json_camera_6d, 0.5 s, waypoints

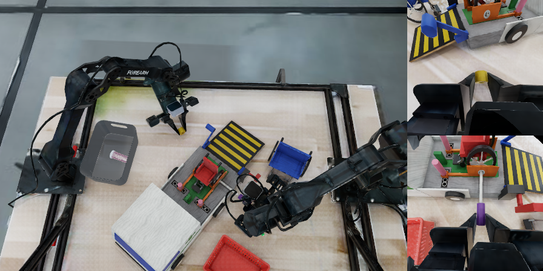R 131 197 954, -40 7 91, 63 -71 33, 16. L -77 -19 1092, 36 85 38, -85 47 -23, 21. Camera 1013, -1 -42 -91
{"right": {"position": [0.131, 0.197, 0.954], "rotation": [-0.669, -0.705, -0.237, 0.626, -0.706, 0.332], "gripper": 0.016}, "left": {"position": [-0.077, -0.019, 1.092], "rotation": [0.371, 0.243, -0.896, -0.855, 0.467, -0.227], "gripper": 0.021}}

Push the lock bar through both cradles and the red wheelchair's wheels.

{"right": {"position": [0.085, 0.164, 0.971], "rotation": [-0.669, -0.704, -0.240, 0.624, -0.707, 0.332], "gripper": 0.000}, "left": {"position": [-0.077, -0.019, 1.092], "rotation": [0.371, 0.242, -0.897, -0.854, 0.467, -0.228], "gripper": 0.000}}
